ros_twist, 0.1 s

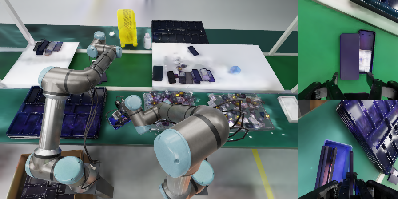R 380 125 117, 36 35 -87, 59 64 50, 9. L 813 337 46, -6 17 -98, -33 93 18, 67. Camera -161 -42 1039, 57 -2 -82, 1 -100 3

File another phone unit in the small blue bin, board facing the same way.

right_twist: {linear: {x: 0.001, y: 0.002, z: 0.004}, angular: {x: -0.50, y: 0.42, z: 0.05}}
right_gripper: {position: 0.000}
left_twist: {linear: {x: -0.003, y: -0.001, z: -0.004}, angular: {x: 0.00, y: 0.00, z: 0.00}}
left_gripper: {position: 0.067}
